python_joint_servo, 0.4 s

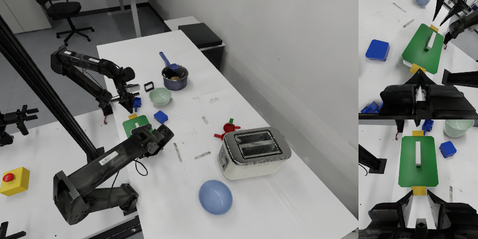R joints 25 63 54 -66 -29 -66, 151 -142 104, -3 55 -84, 100 7 1, 32. L joints -33 51 40 -47 34 14, 131 101 102, 5 -70 -71, -84 -42 35, 0. Camera 123 -568 798, 24 58 -78, 92 -39 0
right.servo_j([0.437, 1.097, 0.934, -1.152, -0.513, -1.145])
right.gripper.move(0.032)
left.servo_j([-0.581, 0.894, 0.704, -0.826, 0.590, 0.246])
left.gripper.move(0.000)

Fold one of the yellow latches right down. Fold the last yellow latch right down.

right.servo_j([0.388, 1.080, 0.907, -1.163, -0.557, -1.202])
right.gripper.move(0.034)
